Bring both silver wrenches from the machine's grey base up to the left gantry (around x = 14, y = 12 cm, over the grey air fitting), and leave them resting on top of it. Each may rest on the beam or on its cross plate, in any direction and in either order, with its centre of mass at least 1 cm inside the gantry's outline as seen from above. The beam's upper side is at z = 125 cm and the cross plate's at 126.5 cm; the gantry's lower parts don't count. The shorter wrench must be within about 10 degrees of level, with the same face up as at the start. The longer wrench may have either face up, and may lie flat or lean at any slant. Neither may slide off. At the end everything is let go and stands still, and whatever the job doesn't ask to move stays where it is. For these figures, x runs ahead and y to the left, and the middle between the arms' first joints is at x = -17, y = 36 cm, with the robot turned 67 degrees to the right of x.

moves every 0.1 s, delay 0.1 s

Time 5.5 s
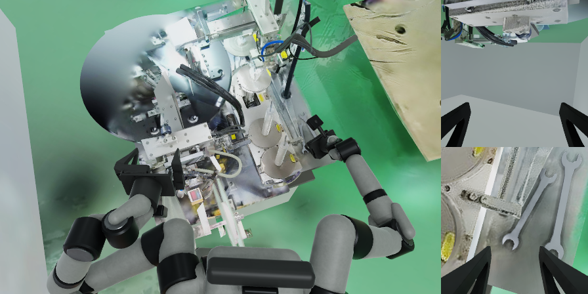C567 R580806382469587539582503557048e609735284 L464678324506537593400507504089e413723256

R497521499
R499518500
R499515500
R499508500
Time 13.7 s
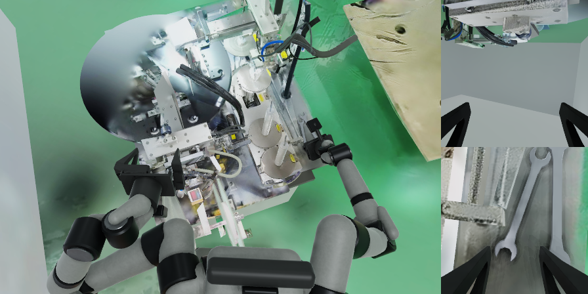C567 R582817386478586546590501543049e602744286 L464678324506537593400507504089e413723256

R498506498
R498506498
R498505498
R498505498
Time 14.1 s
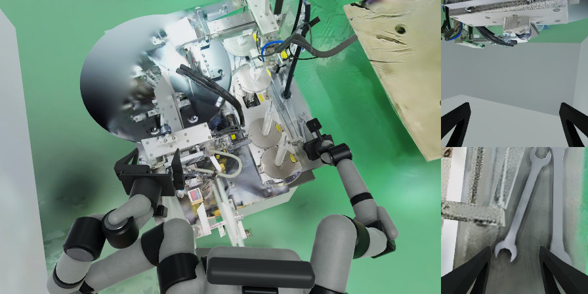C567 R582817386478586546590501543049e602744286 L464678324506537593400507504089e413723256

R498503499
R499502499
hold
hold
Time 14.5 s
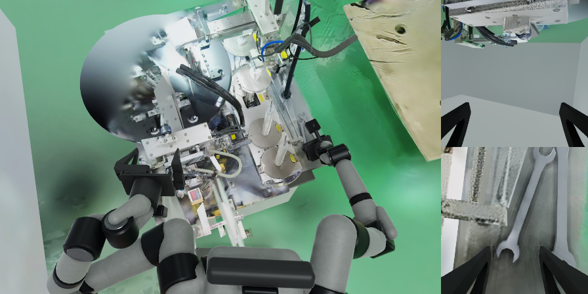C567 R582818386478586546590501543049e602744286 L464678324506537593400507504089e413723256

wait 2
R499502498498500501500
R497504497
R497504497
R497503499
R499502499499501500500
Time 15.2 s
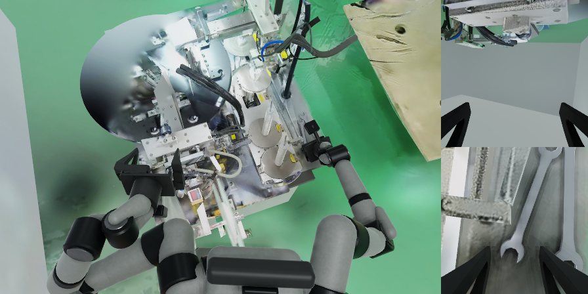C567 R581819385477586545590502543049e601744286 L464678324506537593400507504089e413723256

R499503499
R499502500
R501502500
hold
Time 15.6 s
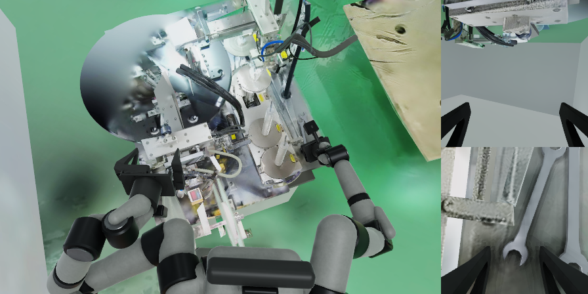C567 R580820385476586544590503543049e601745286 L464678324506537593400507504089e413723256

R501501500
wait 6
R500501501
R499501502
R499501502500500500460
R500500501500500500460
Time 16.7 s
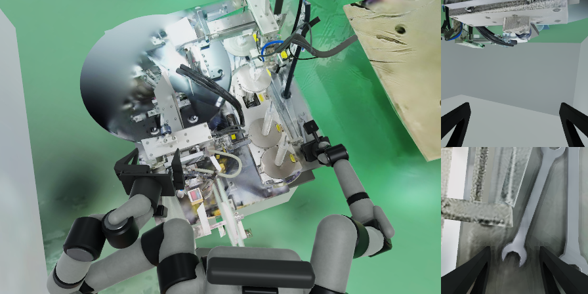C567 R580821385477587544590502543042e600745287 L464678324506537593400507504089e413723256

R499500500500500500466
R499500499500500500476
R499500500500500500477
R498500499500499501477
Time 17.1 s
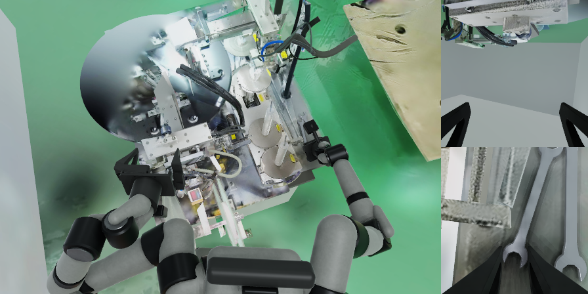C567 R580821386477587544591502542025e600745287 L464678324506537593400507504089e413723256

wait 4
R499497499
R499494499
R500485501
R503476503
R506464506
R508456508
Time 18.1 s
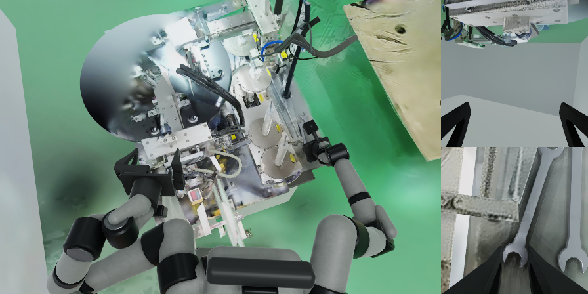C567 R579817383476588542590504543025e602743286 L464678324506537593400507504089e413723256

R513443512505499501490
R518436512507499501490
R520435507507498501490
R515437504506496502490
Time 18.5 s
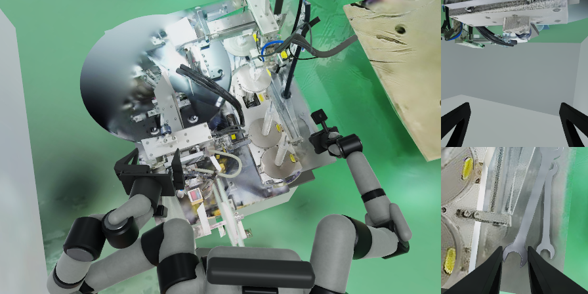C567 R583797386473585546589504545025e609736284 L464678324506537593400507504089e413723256

R507437500505494502490
R504436498505494501490
R495435495505492501490
R491437492503491501490
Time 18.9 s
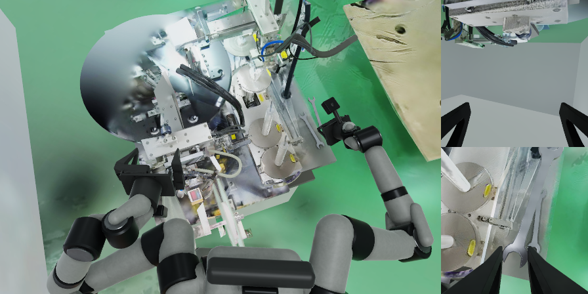C567 R584774385466581548585504553025e616726281 L464678324506537593400507504089e413723256

R486439490502490500490
R483438490502490499490
R478440489502489499490
R475441488502488499490
